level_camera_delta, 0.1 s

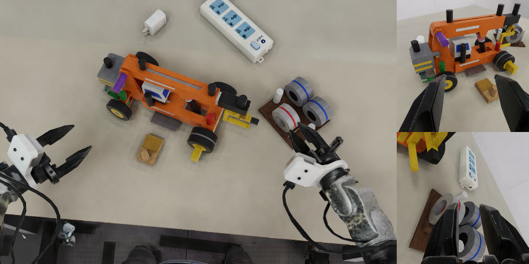R 186 833 282, -43 27 86, 44 -77 46, 19. L -210 783 249, 73 22 65, 67 -2 -75, 48. Camera 935, 0 95 32, 100 0 0

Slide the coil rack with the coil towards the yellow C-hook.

R525503499473511526501 L484490503503500501501
